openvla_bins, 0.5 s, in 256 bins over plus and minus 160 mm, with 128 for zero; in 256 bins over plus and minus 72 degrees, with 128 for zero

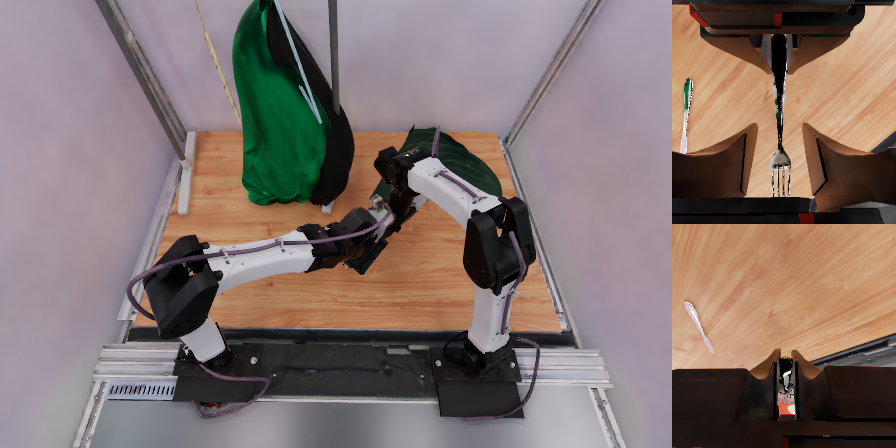R 117 33 859, -8 57 82, 70 62 -35, 15. L 65 77 835, 46 -1 89, 70 62 -36, 52. Camera 859, -1 -51 -86

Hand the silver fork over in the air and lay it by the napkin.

133 129 128 128 127 125 0 79 102 122 128 131 134 155
